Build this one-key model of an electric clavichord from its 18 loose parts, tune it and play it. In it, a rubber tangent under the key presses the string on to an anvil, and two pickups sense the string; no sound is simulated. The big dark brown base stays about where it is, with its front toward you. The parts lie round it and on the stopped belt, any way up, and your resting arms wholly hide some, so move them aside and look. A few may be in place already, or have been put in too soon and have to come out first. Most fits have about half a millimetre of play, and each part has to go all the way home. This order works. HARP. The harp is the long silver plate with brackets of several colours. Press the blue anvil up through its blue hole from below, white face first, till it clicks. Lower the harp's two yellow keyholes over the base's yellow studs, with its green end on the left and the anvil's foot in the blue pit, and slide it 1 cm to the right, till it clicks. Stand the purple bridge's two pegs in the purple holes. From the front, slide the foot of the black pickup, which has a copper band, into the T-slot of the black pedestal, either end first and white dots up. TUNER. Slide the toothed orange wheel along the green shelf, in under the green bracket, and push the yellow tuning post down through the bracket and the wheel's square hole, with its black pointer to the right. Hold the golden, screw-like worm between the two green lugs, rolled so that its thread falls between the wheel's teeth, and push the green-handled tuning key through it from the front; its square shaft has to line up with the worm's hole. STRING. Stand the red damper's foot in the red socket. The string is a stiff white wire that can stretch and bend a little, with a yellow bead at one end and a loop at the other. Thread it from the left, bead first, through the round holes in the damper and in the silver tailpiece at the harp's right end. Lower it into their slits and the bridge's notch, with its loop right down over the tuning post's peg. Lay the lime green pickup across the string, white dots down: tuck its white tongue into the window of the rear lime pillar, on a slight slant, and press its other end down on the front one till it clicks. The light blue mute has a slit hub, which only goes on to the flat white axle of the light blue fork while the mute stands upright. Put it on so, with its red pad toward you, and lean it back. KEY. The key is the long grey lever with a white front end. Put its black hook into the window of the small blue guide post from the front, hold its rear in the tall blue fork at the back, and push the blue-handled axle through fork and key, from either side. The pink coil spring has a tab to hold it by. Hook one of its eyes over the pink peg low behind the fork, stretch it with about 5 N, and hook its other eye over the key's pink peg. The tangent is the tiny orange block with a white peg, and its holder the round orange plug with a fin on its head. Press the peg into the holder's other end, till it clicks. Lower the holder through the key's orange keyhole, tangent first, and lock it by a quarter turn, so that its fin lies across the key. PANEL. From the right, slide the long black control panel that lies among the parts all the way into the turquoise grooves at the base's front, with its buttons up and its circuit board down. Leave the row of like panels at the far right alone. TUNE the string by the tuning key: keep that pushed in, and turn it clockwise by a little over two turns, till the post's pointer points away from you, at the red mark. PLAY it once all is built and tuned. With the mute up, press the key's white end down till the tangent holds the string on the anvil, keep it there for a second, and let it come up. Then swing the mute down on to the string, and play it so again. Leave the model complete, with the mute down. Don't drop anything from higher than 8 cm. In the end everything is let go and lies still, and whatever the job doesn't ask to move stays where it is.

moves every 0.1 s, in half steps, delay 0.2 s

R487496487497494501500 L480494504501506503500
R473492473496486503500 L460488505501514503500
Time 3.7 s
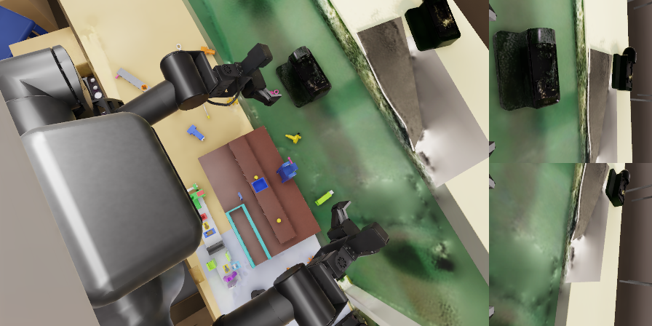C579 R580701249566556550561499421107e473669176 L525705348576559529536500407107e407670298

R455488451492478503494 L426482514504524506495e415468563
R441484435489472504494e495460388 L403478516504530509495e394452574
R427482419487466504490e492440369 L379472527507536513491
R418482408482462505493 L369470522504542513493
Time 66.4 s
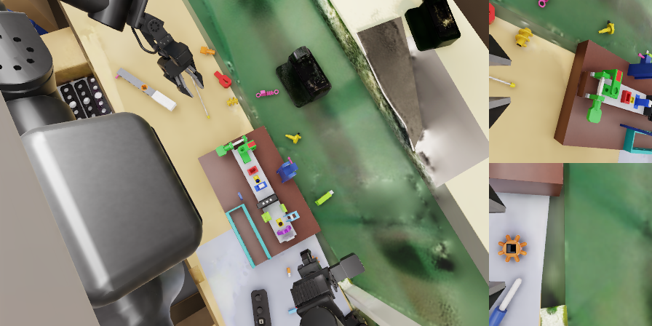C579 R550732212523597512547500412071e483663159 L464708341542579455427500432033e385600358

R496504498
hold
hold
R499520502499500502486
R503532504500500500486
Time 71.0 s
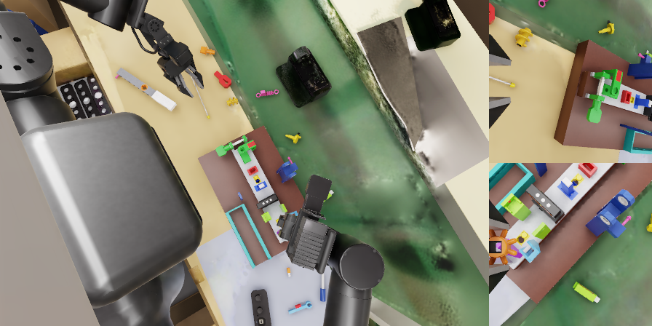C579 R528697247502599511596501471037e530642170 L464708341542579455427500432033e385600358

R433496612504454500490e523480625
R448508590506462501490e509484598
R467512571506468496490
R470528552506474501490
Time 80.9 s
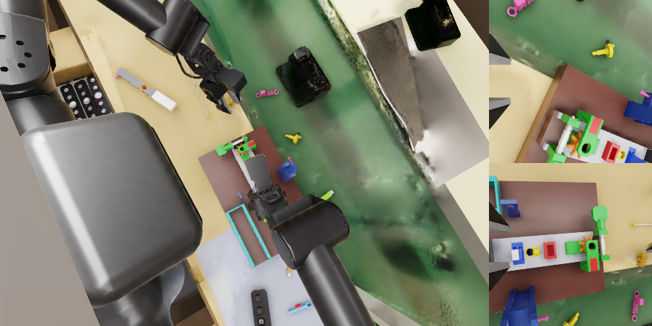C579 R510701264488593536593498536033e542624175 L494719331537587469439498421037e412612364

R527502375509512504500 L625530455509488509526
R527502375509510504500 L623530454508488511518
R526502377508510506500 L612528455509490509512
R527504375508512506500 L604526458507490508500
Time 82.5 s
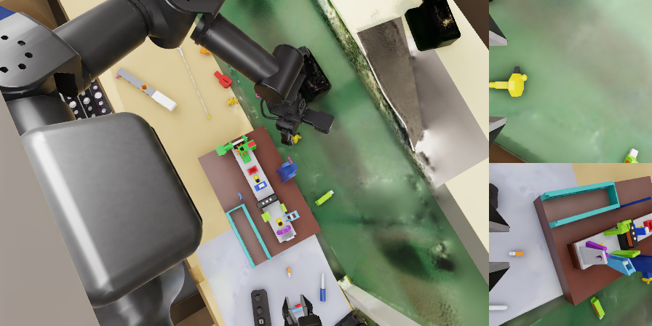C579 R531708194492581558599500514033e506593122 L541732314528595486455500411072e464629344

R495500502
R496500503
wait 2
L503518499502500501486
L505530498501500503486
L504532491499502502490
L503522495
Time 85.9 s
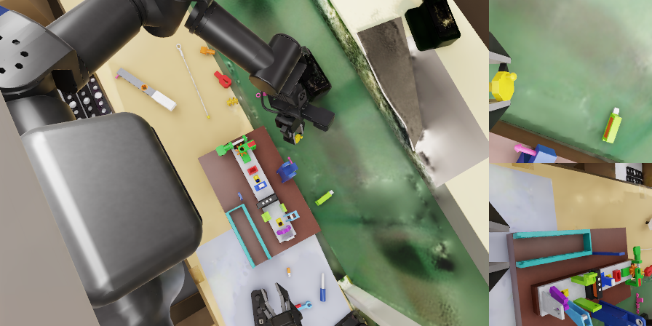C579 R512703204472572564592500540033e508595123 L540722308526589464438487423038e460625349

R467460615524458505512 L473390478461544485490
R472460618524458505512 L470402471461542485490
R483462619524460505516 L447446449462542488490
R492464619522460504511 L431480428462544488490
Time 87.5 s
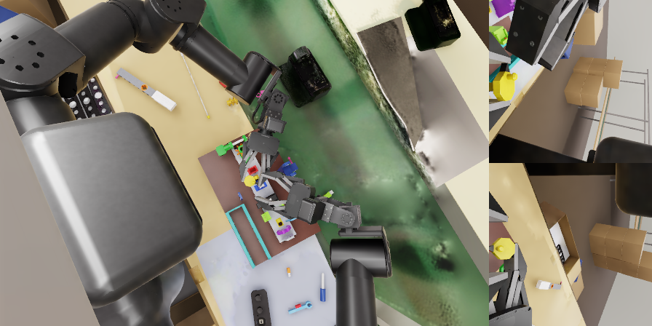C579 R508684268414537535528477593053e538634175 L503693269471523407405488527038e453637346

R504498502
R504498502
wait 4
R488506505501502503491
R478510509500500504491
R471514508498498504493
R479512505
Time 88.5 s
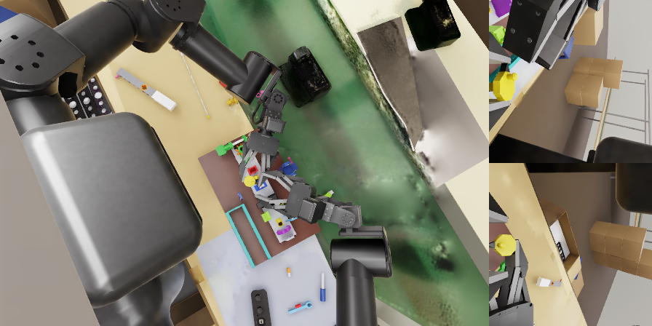C579 R507684269414536536529476593049e538635175 L503693269471523407405488527038e452637347

R483508503499500502494
R482506505502498501494
R480508504
R482508505
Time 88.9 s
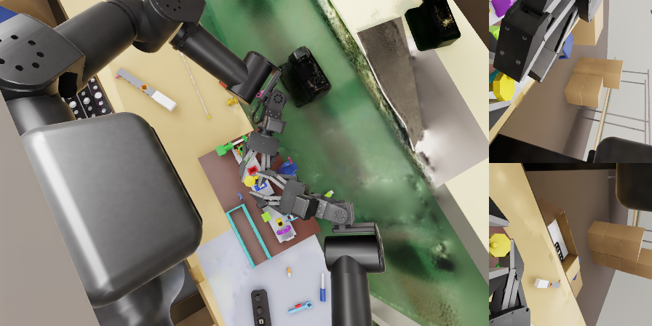C579 R504686270414536536530477593042e537636176 L503693269471523407405488527038e452637347

R482508505
R486506502
R488504501
R490504502
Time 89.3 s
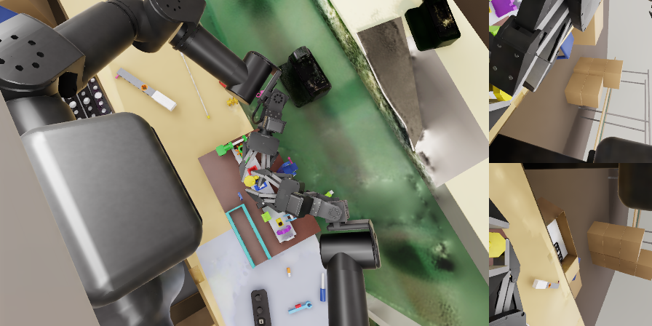C579 R502687271414536536529476593040e537637177 L503693269471523407405488527038e452637347

R491504500499500502475
R492502498499500502475
R495502497497500501483
R496500500500500500489
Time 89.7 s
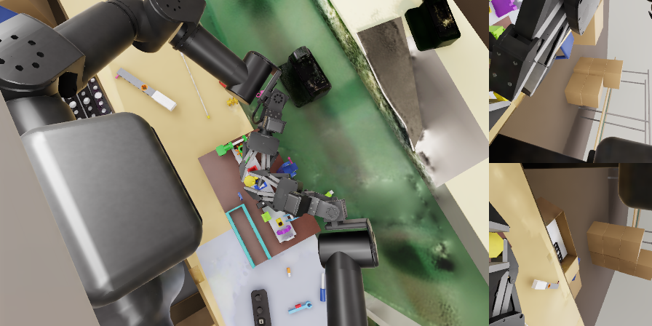C579 R501687271414535536529477593030e536637177 L503693269471524407405488527038e452637347

R496500500500498500489
R496500500500498500489
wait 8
L501500498498500499514
L501500498498500499511
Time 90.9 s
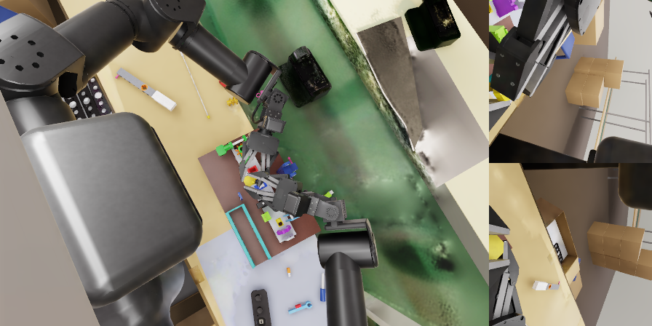C579 R501687271414536536529477593027e536637177 L503693270471524407405487527038e452637347

L501500498499500502508
hold
hold
hold
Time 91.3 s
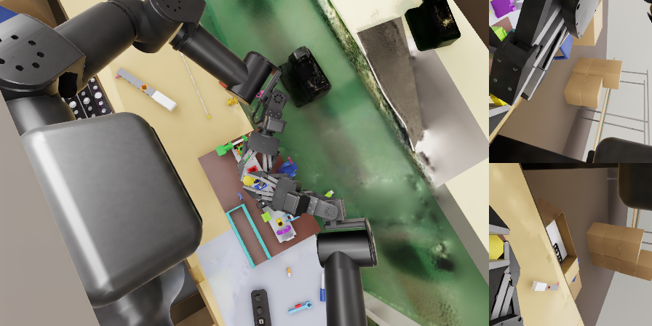C579 R500687272414536536529477593027e536637178 L503692269471523407405488527047e453637346

hold
L504496513
L506494523
L510494525
L507496517
L506496514
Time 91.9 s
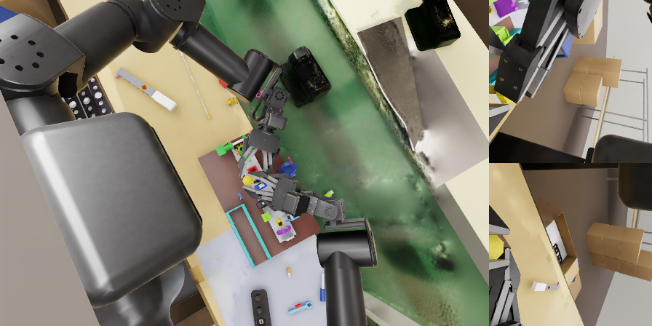C579 R500687271413536535529477593027e536637178 L504692272470523407405487528047e453637347

L505494516
L508496520
L507496517
L507496517
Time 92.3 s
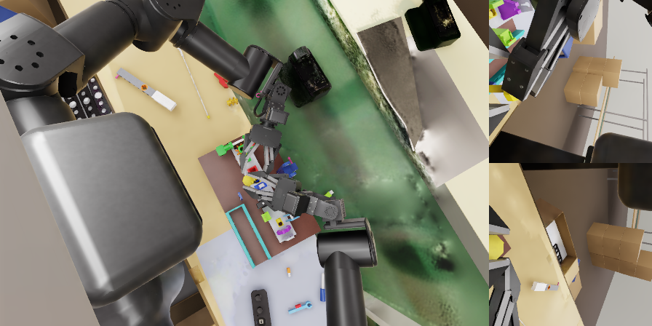C579 R500687271413536535529477593027e536637178 L504691274470523407405487528047e453637347

L506494514
L504496509
L503498504
hold
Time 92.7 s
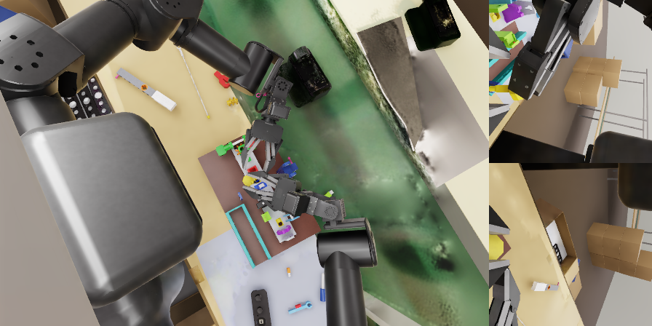C579 R500687271413536535529477593027e536637178 L505691277470523407405487528047e452636348

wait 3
L492504516504494500500
L484508528509488500500
R498506513497510501490 L465514552515480501500
R496512525493520501490 L452518565520474501500
R491522540487534503490 L440524584525466504500
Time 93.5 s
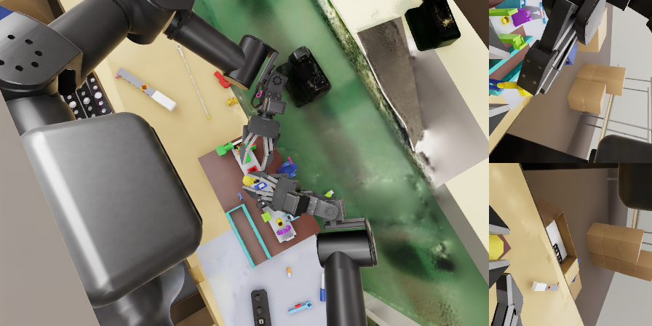C579 R500688272414536536530478593027e536637177 L504692281477527407403487520047e447633351

R489528553485544504490 L434524592530462504500
R484534559483550503490 L430524597530462504500
R482536567480556504490 L430522597530462504500
R480532564480554504490 L430524595530460504500
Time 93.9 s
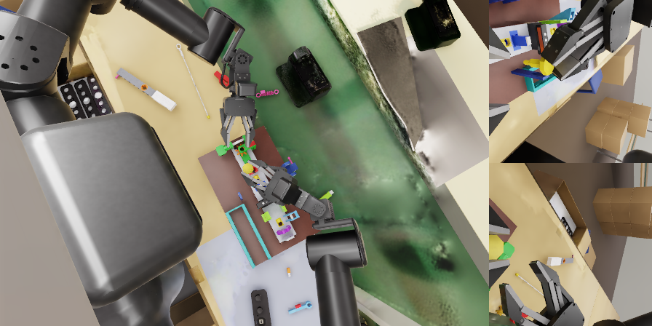C579 R500693282427539555555486582027e535638175 L493697298499544410401484493047e427623361

R480528557482548505490 L430524595528460503500
R482520549489538504490e477534511 L429524594528460503500
R485516539492530503490e475534514 L429526594530460504500
R488512528494520504490 L433524585527464504500
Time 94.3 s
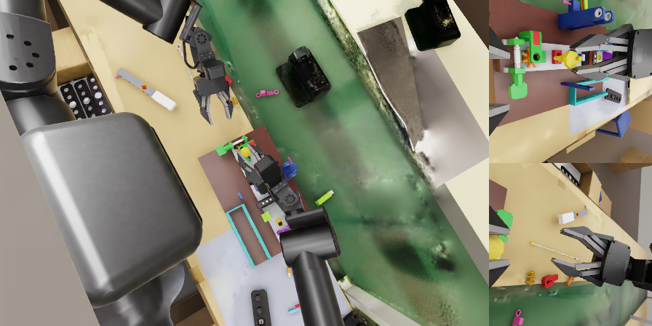C579 R498700295451547573582496557027e533641174 L481702318523562425408488463047e405611363

R491506518496512503490 L438522576522468504500
R497502510497508501490 L448518559519474503500
R496500503 L456516547514478503500
L471510528510486503500
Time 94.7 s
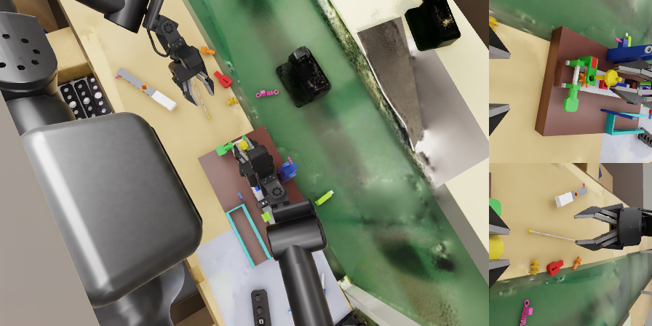C579 R497702300461550577589499546027e530645176 L469706335538575446421497439047e390603360

L479508519505492503500
L490504506
L495504502
L496502498
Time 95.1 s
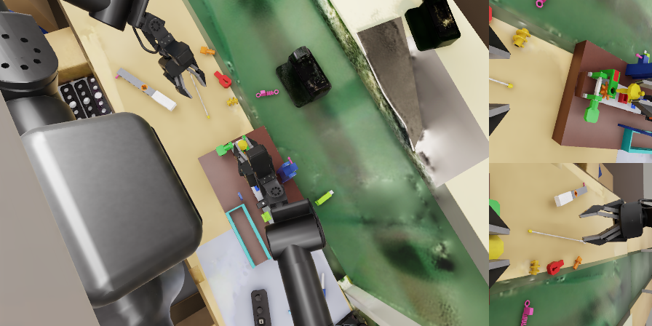C579 R497702300461550577589500545027e530646176 L464708341542578454426500432047e385600358

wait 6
R500506500
R500510500
R500516500
R501518498
R499514497
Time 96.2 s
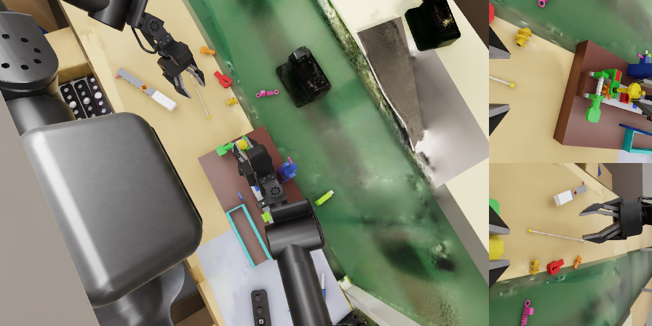C579 R497703300462550578590500545027e529646177 L464708341542579454427500432047e385600358

R499510497
R498508499
R498508499
R499510497
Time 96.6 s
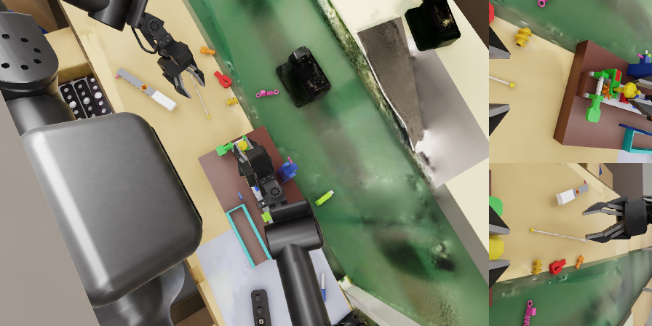C579 R497705300462550578590500544027e529647177 L464708341542579454427500432047e385600358

R501510498
R501512498
R498512499
R498514499
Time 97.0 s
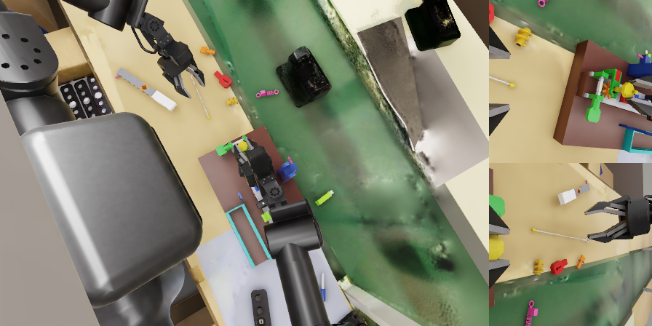C579 R497706300462550578590500544027e528647177 L464708341542579454427500432047e385600358

R499516497
R501516498
R500500500500500500490
R500500500
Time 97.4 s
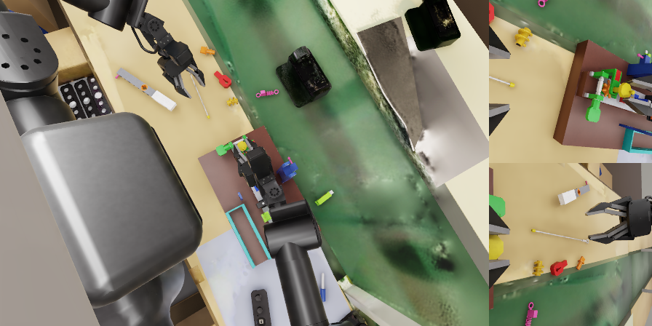C579 R496707301461549578589500545027e528648178 L464708341542579454427500432047e385600358

hold
hold
hold
R500504500
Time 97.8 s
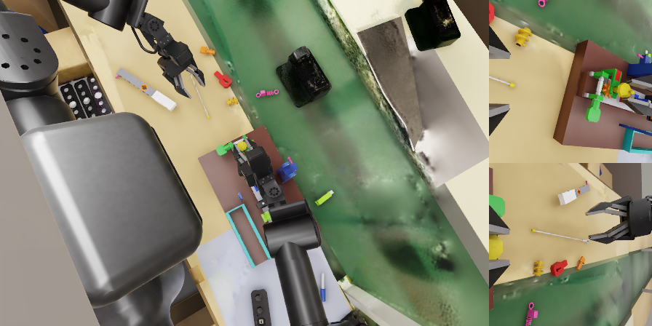C579 R496708301461549578589500545027e527648178 L464708341542579454427500432047e385600358

R501508498
R501510498
R501512498
R499512497
R499512497
R499514497
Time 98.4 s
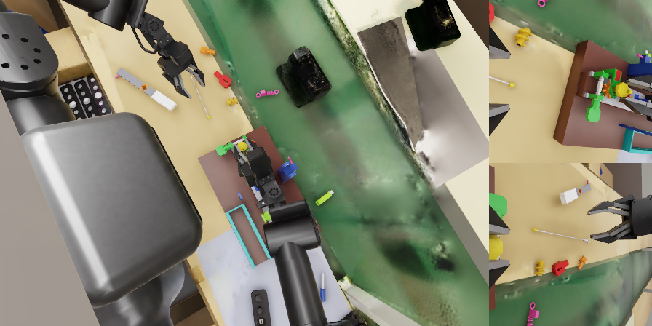C579 R496709301461549578589500545027e527649178 L464708341542579454427500432047e385600358

R499514497
R499512497498498499490
R500512496
R502512496
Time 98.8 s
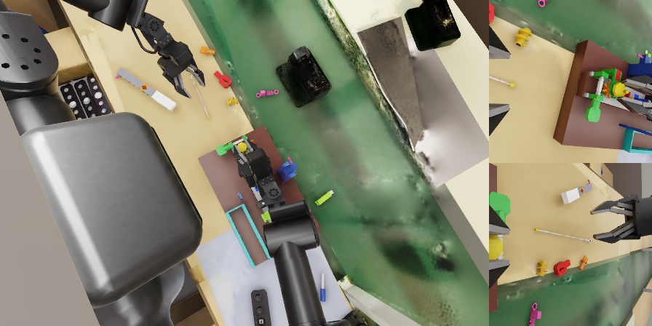C579 R496711301461549578589500545027e527649178 L464708341542579454427500432047e385600358

R502512496
R502514496
R500500500500500500490
hold
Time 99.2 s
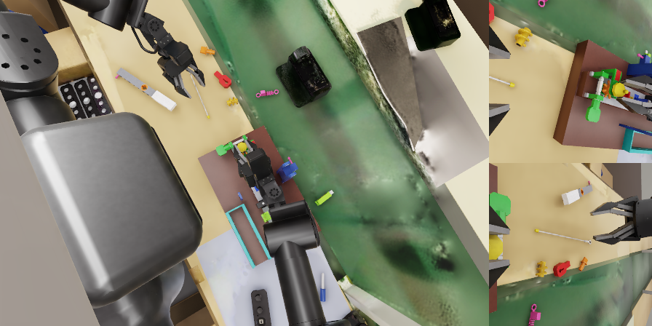C579 R496711301460549578589500546027e527649179 L464708341542579454427500432047e385600358

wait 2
R501504498498500499490
R502508496495502497490
R503508495
R503508495
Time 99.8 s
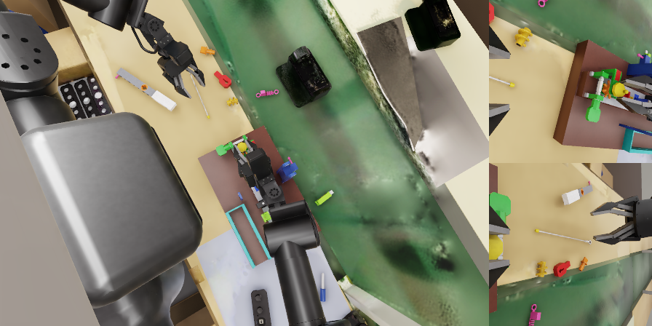C579 R496711301461550577589500545027e527649179 L464708341542579454427500432047e385600358

R504508493
R504508493
R502510492
R500510491
R500510491
R499510493
R501512494
R502512492
R502512492
R503510495
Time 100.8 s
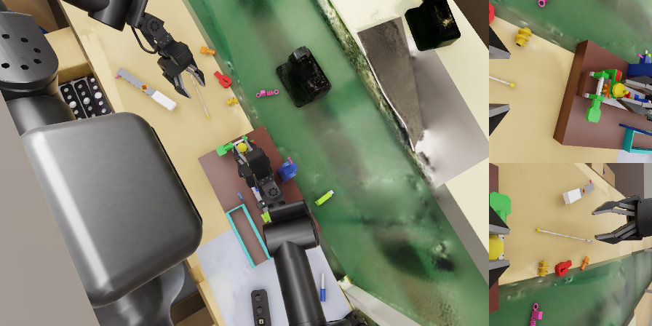C579 R496711300461550577589499545027e527649179 L464708341542579454427500432047e385600358

R503510495
R503510495
R503510495
R503510495
R503510495
R503510495
R503512495
R502512496
R502512496
R501514498
R500500500500500500490
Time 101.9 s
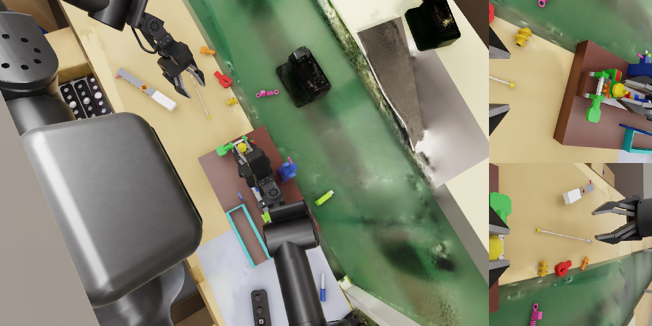C579 R496711300461550578589499545027e527649179 L464708341542579454427500432047e385600358

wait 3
R500504500
R503506499497500501490
R503506499
R504508497
R504508496
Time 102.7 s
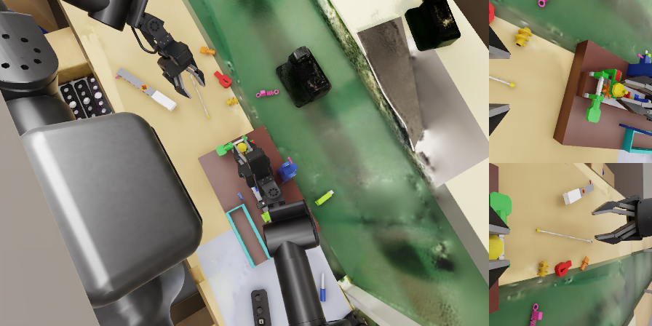C579 R496711300461550577589500545027e527649179 L464708341542579454427500432047e385600358

R503508495
R501508494
R501510494
R499510493
R498510495
R500510496
R503512495496500500490
R503512495
R503510495
R502508496
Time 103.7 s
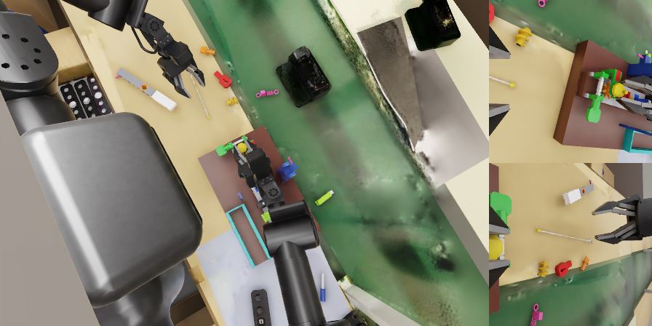C579 R496712300461550577589500545027e527649179 L464708341542579454427500432047e385600358

R501506498
hold
hold
hold
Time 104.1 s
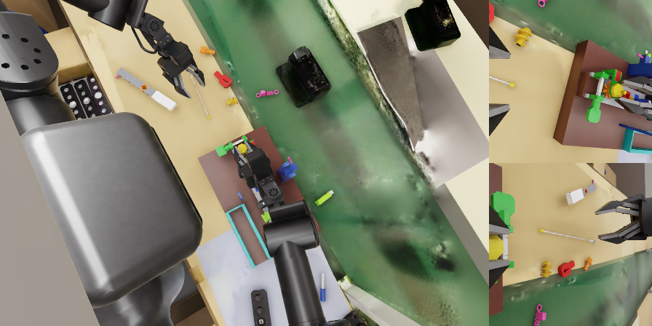C579 R496713300461551577589500545027e527649179 L464708341542579454427500432047e385600358

R501502498500500500514
R501502498500500500508
R500500500500500500505
R501496503
R501496503
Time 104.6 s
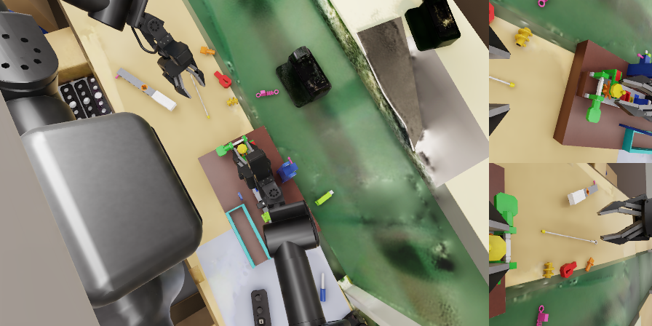C579 R496714299461552576589501545035e527649178 L464708341542579454427500432047e385600358

hold
R505480494
R508462484
R513450482
R513450482
R509468491
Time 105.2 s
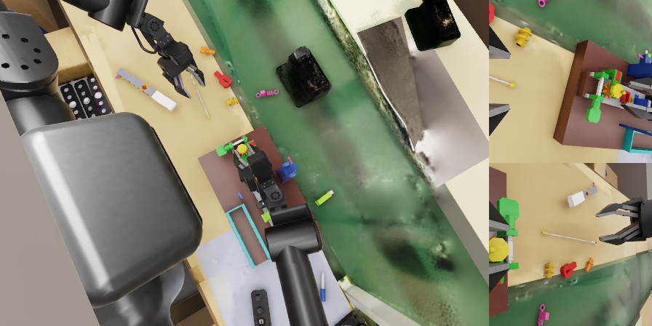C579 R497710297461552576589501545035e528647176 L464708341542579454427500432047e385600358

R503484499
R498492504
R498494504
R501494503
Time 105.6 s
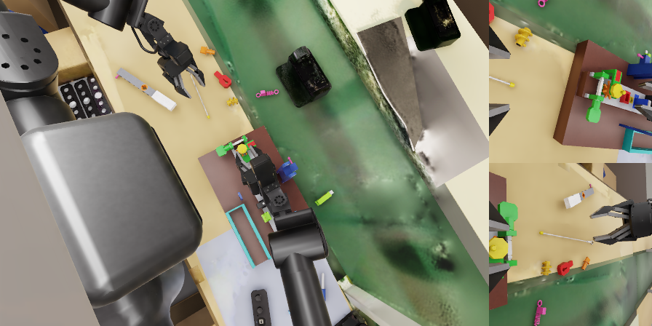C579 R499705294461552576589501545035e529645173 L464708341542579454427500432047e385600358

R501494503
R501494503
R499496502
hold
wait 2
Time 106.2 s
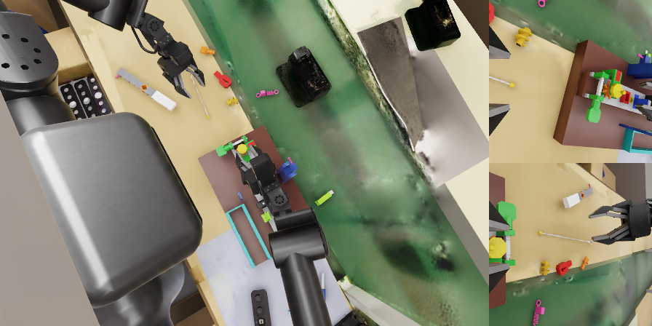C579 R499705295461552576589501545035e529644173 L464708341542579454427500432047e385600358

R495496502496508504500
R490494502488516510500
R480492504479524519500
R475488505475530523500
R464488509472538529500
R462494510468542533500
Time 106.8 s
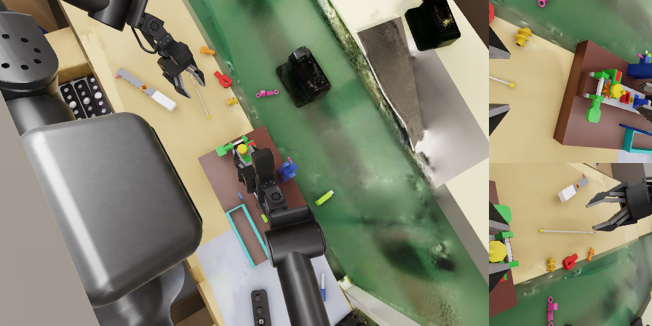C579 R497704295467557575594514530035e528646173 L464708341542579454427500432047e385600358

R457498510467544535506
R459496511468544533506
R457502510467544535506
R462506510467544535500e428554533
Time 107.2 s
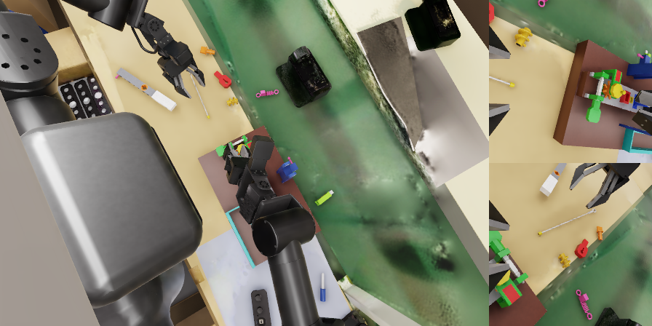C579 R491703297477568570592538493037e522653178 L464708341542579454427500432047e385600358

R468518506467546535500e423550529
R470528505466546537500
R477534502468542533500
R480530504471538530500
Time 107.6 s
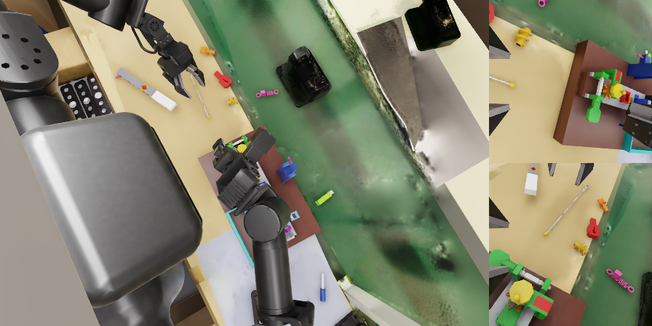C579 R485705298481579558572552454041e510662184 L464708341542579454427500432047e385600358

R484526501477530524500
R486522502481524520500
R490516502487516513500
R491510500491510509500
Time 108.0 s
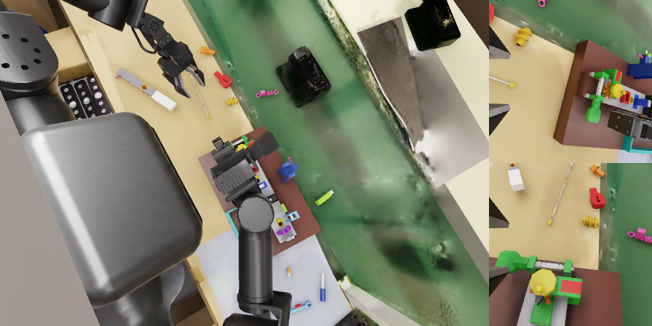C579 R482710298479585548547552428041e500666188 L464708341542579454427500432047e385600358

R496506500496506504500
R496504500e509498500
R498504499e512496499
hold
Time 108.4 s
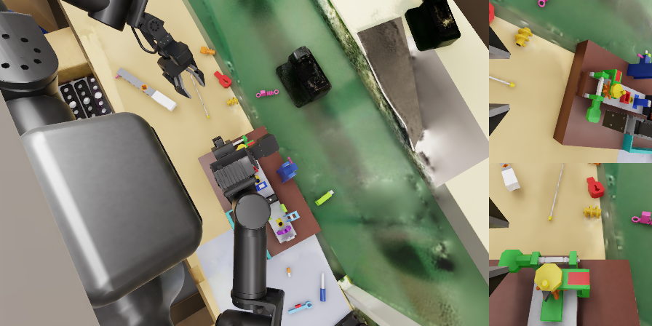C579 R481711299477587545539550423041e497667189 L464708341542579454427500432047e385600358

hold
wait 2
R496506503
R496512504
R496514504
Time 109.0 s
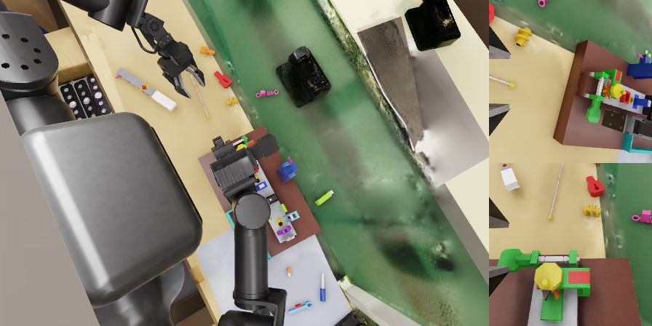C579 R481712299477587544539550423041e499667189 L464708341542579454427500432047e385600358

R496512504
R496512504e514496503
R496514503e516494504
R502514501
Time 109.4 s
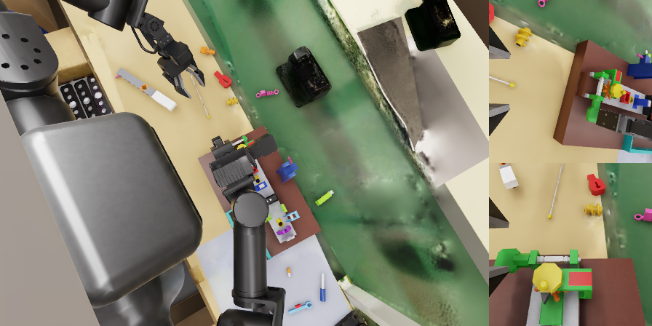C579 R480714300477586545539550423041e498667190 L464708341542579454427500432047e385600358

R502512501
R502510501
R502510501
R502510501
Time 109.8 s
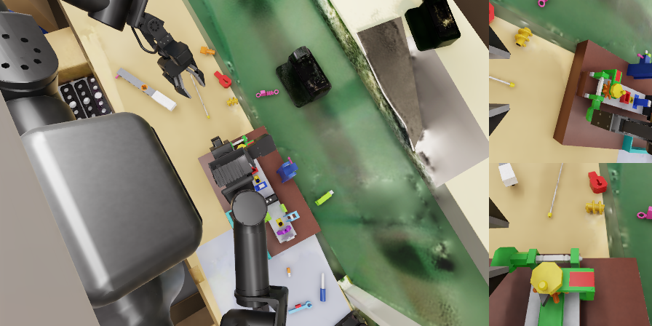C579 R479716300477587544539550423041e500667190 L464708341542579454427500432047e385600358

R502510501e513496502
R500510500e515494501
R504510496
R506508492
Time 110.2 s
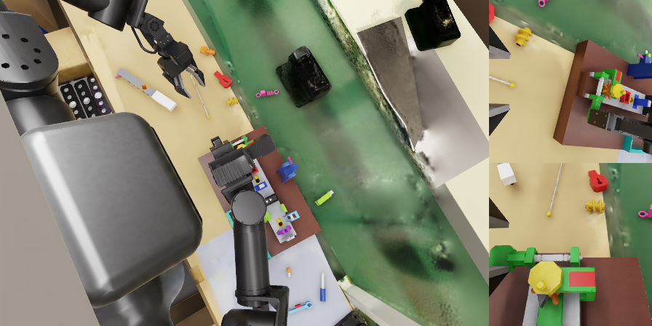C579 R479718300477586545539550423041e501666190 L464708341542579454427500432047e385600358

R507508490
R508508488
R504504491
hold
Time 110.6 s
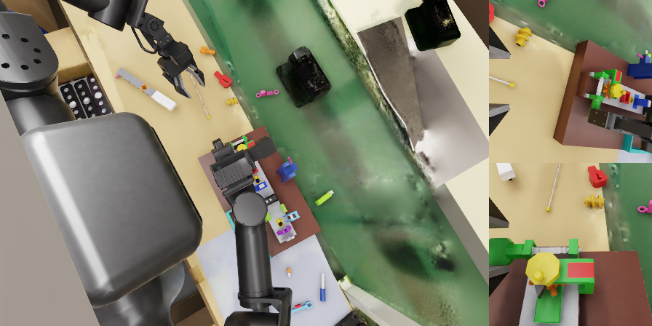C579 R480720299477587544539550423041e502666189 L464708341542579454427500432047e385600358

hold
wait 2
R500504504496500498500
R499510506493500496500
R500512509491500496500
